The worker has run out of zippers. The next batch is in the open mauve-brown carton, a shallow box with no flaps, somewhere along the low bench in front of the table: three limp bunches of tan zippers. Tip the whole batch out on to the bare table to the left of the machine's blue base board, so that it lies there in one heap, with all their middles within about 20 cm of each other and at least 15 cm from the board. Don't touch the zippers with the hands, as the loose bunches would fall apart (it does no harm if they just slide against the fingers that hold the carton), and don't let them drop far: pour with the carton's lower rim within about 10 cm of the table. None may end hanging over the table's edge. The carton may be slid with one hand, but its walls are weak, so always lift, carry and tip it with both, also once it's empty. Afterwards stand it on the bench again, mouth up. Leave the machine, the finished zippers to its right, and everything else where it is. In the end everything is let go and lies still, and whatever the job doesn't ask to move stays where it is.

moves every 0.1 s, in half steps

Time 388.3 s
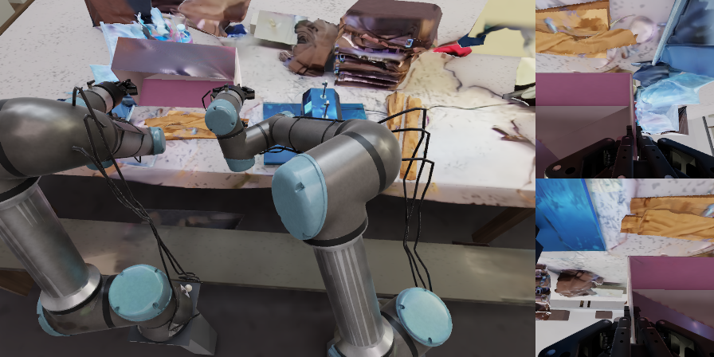C557 R477677453504547588400501505006 L389676458506543590400501505006

R500496448472500502494 L496498448472498504495
R498496448472500502494 L496498448472500504495
R500496448472502502494 L496498450472500504495
R500496448472502502494 L498498450472500502495
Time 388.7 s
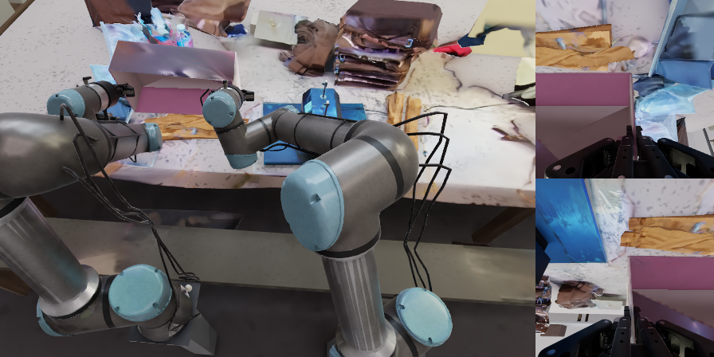C557 R477677447504557582400500505006 L388675452505554584400501505006

R500496448472502502494 L496498448472500502495
R500496446472500502494 L496498448472500502495
R498496446472500502494 L496498446472500502495
R500496448474500502494 L496498448474500502495
